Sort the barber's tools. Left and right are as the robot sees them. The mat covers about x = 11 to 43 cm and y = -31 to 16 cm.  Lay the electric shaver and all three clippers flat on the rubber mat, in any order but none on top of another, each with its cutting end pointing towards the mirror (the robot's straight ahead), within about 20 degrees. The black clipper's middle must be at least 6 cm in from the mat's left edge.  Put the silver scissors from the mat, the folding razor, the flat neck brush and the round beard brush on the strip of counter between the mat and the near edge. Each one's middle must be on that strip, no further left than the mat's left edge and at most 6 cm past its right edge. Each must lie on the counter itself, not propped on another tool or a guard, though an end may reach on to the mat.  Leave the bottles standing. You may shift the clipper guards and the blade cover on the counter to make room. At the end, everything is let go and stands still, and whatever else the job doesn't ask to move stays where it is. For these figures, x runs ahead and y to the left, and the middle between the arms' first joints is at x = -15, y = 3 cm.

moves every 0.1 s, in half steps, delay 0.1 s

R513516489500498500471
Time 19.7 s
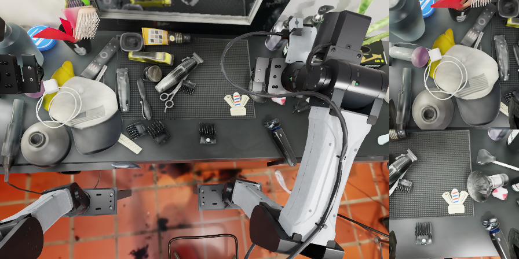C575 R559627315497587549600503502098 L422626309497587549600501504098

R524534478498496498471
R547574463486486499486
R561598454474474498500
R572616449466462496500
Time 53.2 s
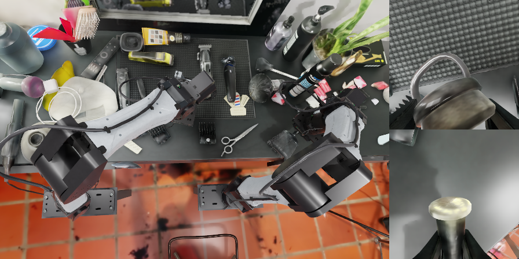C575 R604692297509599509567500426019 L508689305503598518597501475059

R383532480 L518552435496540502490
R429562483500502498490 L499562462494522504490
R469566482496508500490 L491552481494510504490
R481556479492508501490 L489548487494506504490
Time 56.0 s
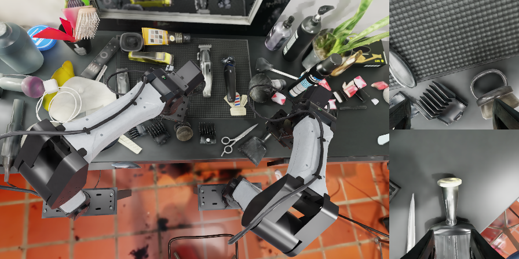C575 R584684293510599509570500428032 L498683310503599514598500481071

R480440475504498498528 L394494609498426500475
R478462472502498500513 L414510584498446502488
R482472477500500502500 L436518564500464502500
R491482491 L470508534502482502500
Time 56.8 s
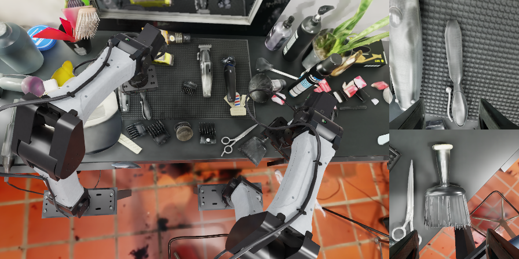C575 R578675284509599508570500428059 L478687327496599509598502519047

R502492506 L501486516506496500500
R502492506 L501486516506496500500
R501492508 L499490510
R502494506 L498496504
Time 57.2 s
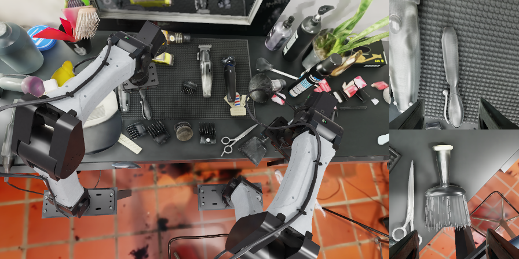C575 R579675285510599509570500428059 L478685329497599512598500520047

R500498504
hold
hold
hold
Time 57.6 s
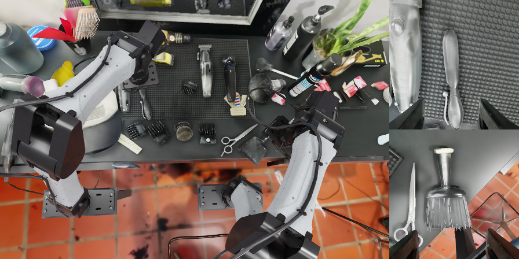C575 R579674285510599509570500428059 L478685329496599513598501521047

hold
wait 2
L500526504
L500550506500504498500
L496580502
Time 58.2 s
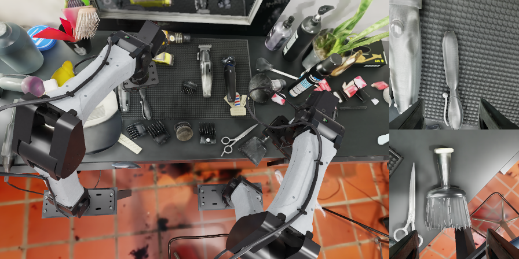C575 R579674285510599509570500428059 L478686330497599514598500521047

L489604487492504503500
L487596479490504503500
L489576479492504503500
L491542481494504502500
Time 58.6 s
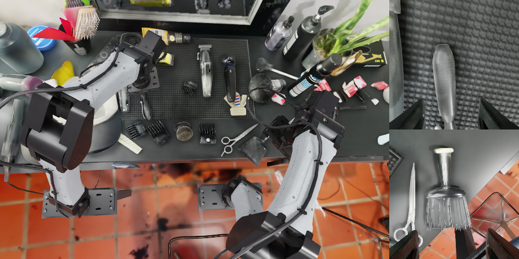C575 R579674285510599509570500428059 L478699332497599514598500521047

L493522485496504502500
L493516485
L493516485
L493516485
L493516485
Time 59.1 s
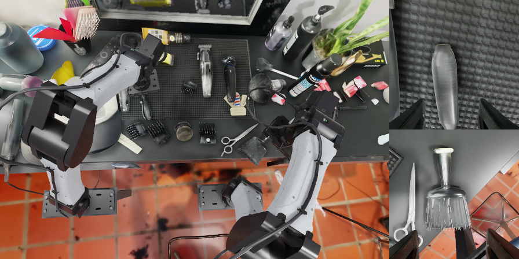C575 R579674285510599509570500428059 L478701331497599514598500521047

L495512488
L498506494
hold
hold
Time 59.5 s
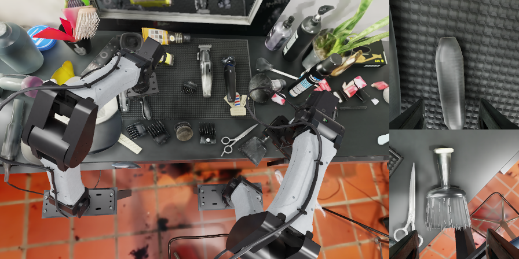C575 R579674285510599509570500428059 L477703330496599512598501520047

hold
L502500500500500498460
L500500500500500498460
L500500500498500500476
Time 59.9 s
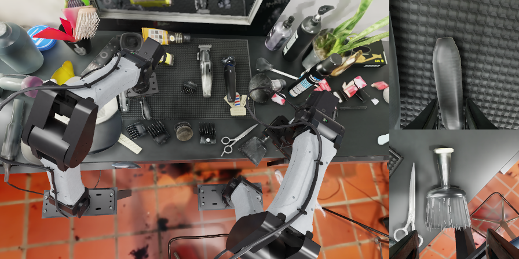C575 R579674285510599509570500428059 L477703330496599513598501520024

L500500498498500500477
L500498500500500500477
hold
L505468508504500496490
L511438519508500495490
L513418521510500495490
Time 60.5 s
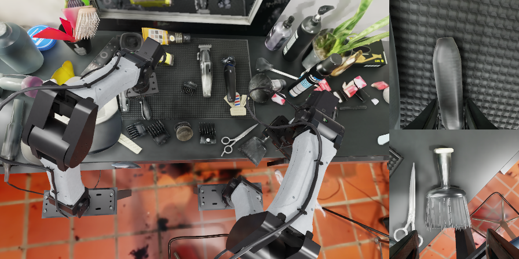C575 R579674285510599509570500428059 L477703329496599511598502520024

L516402527513500493490
L515400489513510493490
L513402449508520495490
L524426407508554495490
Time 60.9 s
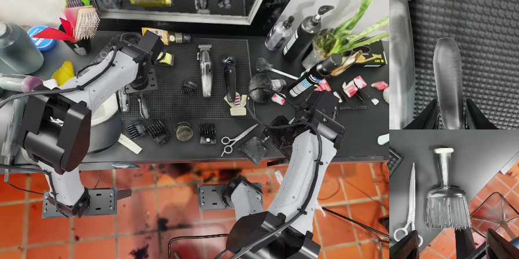C575 R579674285510599509570500428059 L477694328496599511598502518024

L538456380506582496490
L555480373502604496490
L564484384502612496490
L573484397504616494490
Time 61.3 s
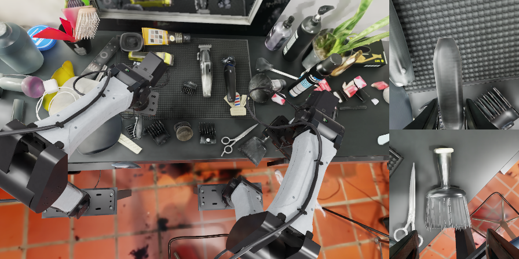C575 R579674285510599509570500428060 L481688309501599511598502480024

L581482403504618494490
L600478416507618492490
L615476427507616490490
L625476434507616490490
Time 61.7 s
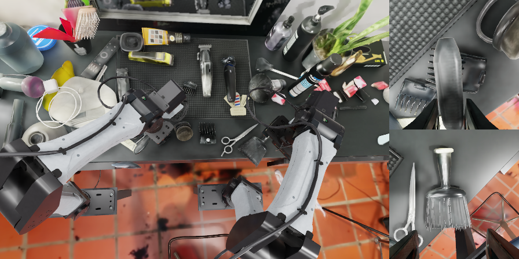C575 R579674285510599509570500428060 L493688293507599507570501428024

L636476443507616490490
L642502451505608492490
L639526453502600494490
L589564464498568498490
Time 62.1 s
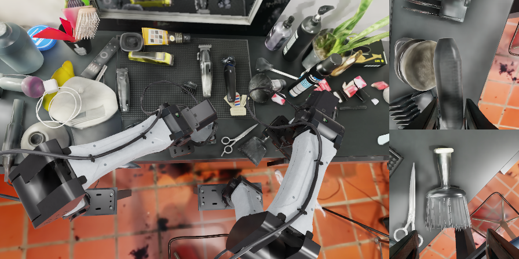C575 R579674285510599509570500428060 L513688283512599503520500402024

L542586473498540500490
L511572481498518500490
L497558482496510504490
L501530486496506502490
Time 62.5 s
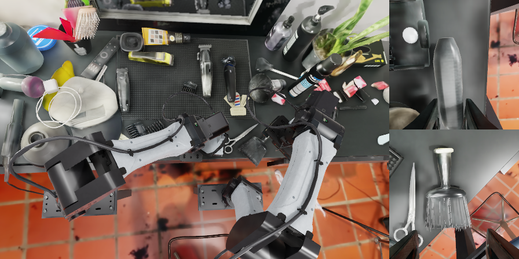C575 R579674285510599509570500428060 L520701280512599500498500400024

L507512490
L509504491
L509502489
L509502489
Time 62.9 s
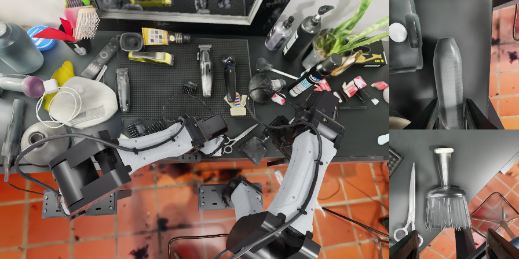C575 R579674285510599509570500428060 L519703280511599499497499400024

L509502489
L507502490
L505502492
L502502494
hold
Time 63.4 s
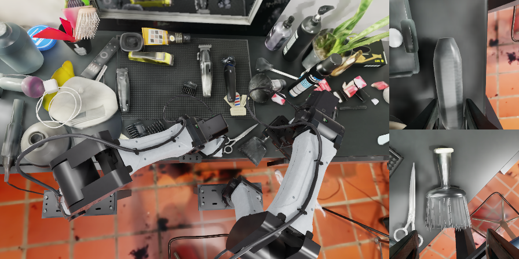C575 R579674285510599509570500428060 L520703279512599498497498400024

hold
hold
L500500500502500500514
L500500500502500500513
L500498500500500500511
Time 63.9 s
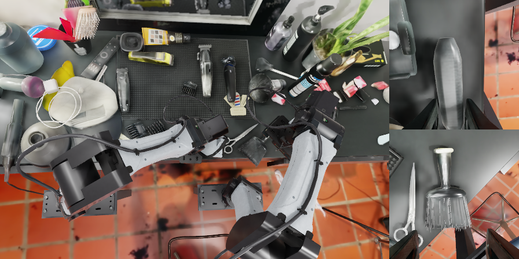C575 R579674285510599509570500428060 L520704279512599498496498400030

L498496502
L510462507502498496500
L519428513505498490500
L519378519507498488500
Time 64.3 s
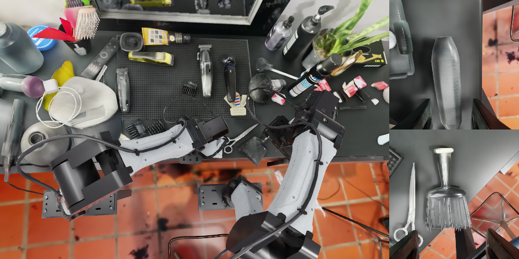C575 R579674285510599509570500428060 L519703278510599497496497400036

L522334528509498483500
L505340573511500479500
L486368613512502475500
L456426647507502480500
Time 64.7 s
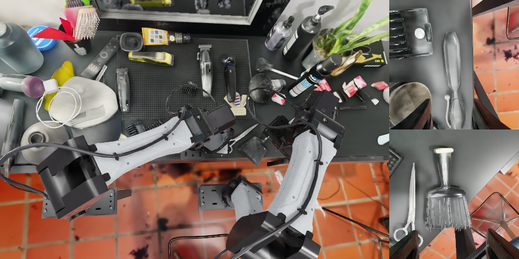C575 R579674285510599509570500428060 L520685283513599498496498400036

L444462653505506484500
L446478651503510486524
L444488647501512488524
L444490647501514486512
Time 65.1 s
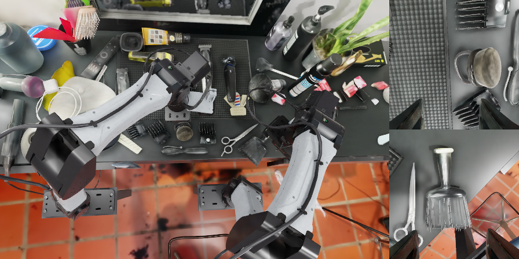C575 R579674285510599509570500428060 L509680308519598499499499400054

L444484649503514484500
L446482649505514484500
L446484647505512484500
L444490643503512484500
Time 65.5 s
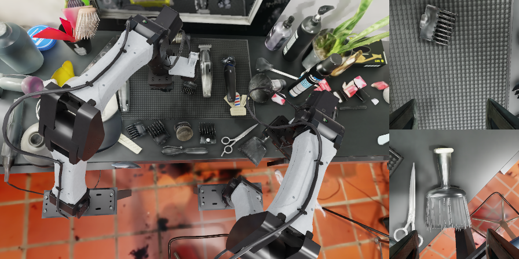C575 R579674285510599509570500428060 L498681333523597498498498400060

L443496638503510484500
L452500617509508485500
L464502596519504485500
L482492553515504489500
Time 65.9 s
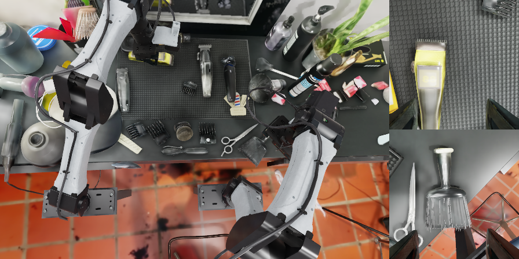C575 R579674285510599509570500428060 L489683354528596497496498400060

L494482526511502491500
L501482514507502492500
L498486506502500494500
L496486506
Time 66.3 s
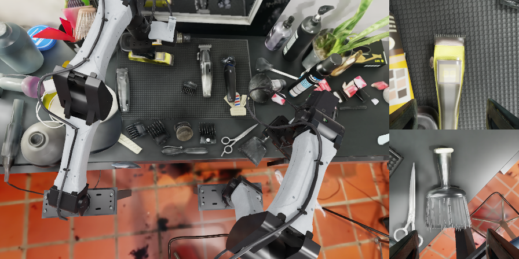C575 R579674285510599509570500428060 L488683358530595501494503400060

L496488506
L495488508
L494494504
L498498502
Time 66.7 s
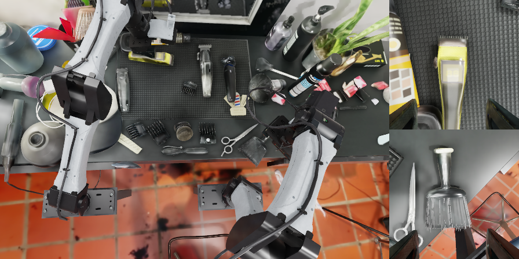C575 R579674285510599509570500428060 L487681359532595502494504400060

hold
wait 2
L498530502496502502500
L498558506494504504500
L496592504490506505500
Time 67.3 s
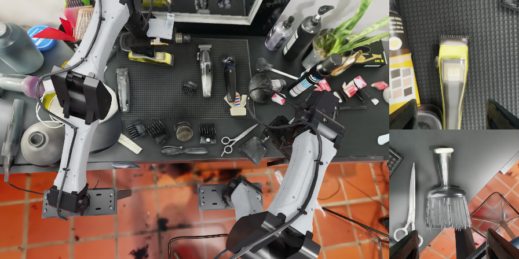C575 R579674285510599509570500428060 L487683359533595501494503400060

L496610506488506505500
L494596498490504505500
L494578496492502503500
L494542494
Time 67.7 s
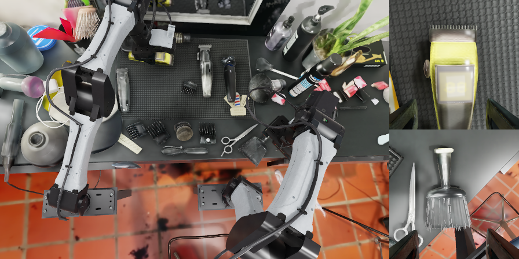C575 R579674285510599509570500428060 L487698360531595496492498400060

L494518496
L494512496
L496510498
L496510498
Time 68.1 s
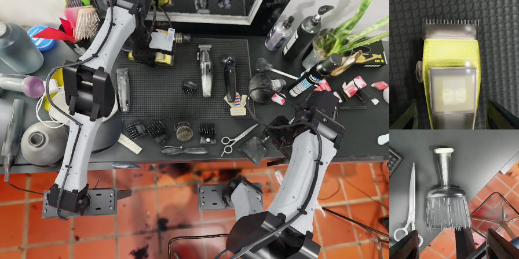C575 R579674285510599509570500428060 L487700360531595495491497400060

L496508498
L496508498
L496504498
hold
